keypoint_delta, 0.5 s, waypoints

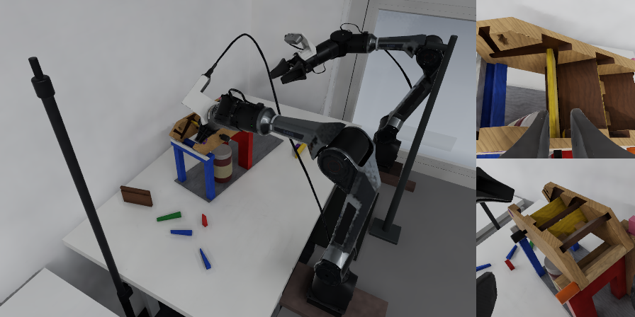R 128 457 966, -87 34 -36, -27 28 92, 88. L -82 502 782, -29 59 75, 54 -55 64, 13. Camera 775, 0 63 78, 100 0 0

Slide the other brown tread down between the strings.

R500500500501499496499501504 L501499497494502498500498503
